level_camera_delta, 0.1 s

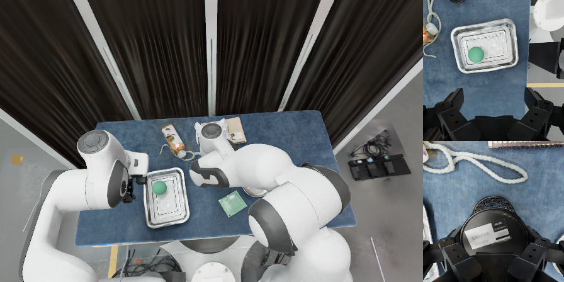R -12 1091 420, -1 100 -2, 99 1 16, 81. L -273 851 270, 0 100 1, 5 1 -100, 85. Camera 1171, -1 89 45, 100 1 0

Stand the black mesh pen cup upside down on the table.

R504499503502502498460
